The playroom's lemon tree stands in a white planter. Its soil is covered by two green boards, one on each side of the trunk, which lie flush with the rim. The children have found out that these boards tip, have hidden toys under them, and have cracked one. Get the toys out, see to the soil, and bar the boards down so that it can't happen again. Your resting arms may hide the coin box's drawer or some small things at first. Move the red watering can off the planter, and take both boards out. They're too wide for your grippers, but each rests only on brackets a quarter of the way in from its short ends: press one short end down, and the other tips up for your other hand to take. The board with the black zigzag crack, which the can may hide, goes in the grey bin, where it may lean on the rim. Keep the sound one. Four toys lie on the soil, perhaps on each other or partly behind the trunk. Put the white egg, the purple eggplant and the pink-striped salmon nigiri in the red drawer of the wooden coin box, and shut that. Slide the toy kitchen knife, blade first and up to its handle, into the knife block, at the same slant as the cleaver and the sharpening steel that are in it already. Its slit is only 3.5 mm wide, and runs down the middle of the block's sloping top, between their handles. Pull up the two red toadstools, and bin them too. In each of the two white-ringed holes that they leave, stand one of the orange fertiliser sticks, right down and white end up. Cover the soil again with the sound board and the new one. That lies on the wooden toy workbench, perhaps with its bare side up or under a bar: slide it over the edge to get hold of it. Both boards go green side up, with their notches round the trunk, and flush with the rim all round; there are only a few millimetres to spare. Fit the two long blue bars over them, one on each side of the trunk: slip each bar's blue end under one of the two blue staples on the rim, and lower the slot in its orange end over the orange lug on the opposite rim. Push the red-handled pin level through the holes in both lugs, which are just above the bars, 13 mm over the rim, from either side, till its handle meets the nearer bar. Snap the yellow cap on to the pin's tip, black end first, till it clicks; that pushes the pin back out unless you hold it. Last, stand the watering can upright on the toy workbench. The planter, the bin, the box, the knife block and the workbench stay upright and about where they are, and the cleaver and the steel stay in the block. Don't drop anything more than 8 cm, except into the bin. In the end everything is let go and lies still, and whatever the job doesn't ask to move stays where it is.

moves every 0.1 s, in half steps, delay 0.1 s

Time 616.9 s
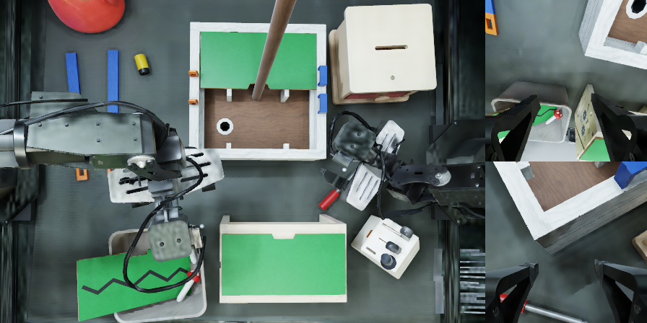C588 R543665256454585524449497414063 L477645241504595470598502520063

R507516501 L518520470521532497500
R507516501 L515536479514522496500
R504512501 L512550486508512497500
R503508503 L509554492503504497500
L502554494
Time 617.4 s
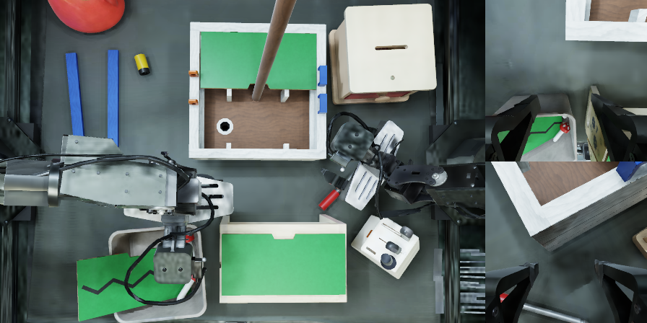C588 R544666256456586524449498414063 L480652237500598481600500503063

L500546494
L499540492
L498534493
L498528493
L498524493
